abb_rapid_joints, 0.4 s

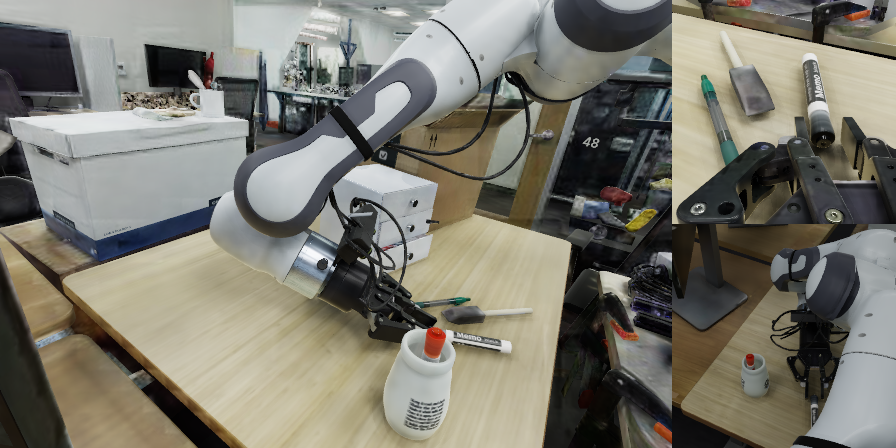R joints 3 67 27 -74 -16 67 15, 391 163 18, -87 -33 -37, -36 93 0, 30. Camera 323 600 345, 44 -81 -39, -85 -51 10
MoveAbsJ [3.2,66.7,26.6,-73.6,-16.3,67.4,14.7], vmax, fine, tool0;
g_MoveTo 30.4;

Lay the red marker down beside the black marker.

MoveAbsJ [3.0,66.4,26.6,-73.9,-16.4,67.4,14.9], vmax, fine, tool0;
g_MoveTo 30.8;
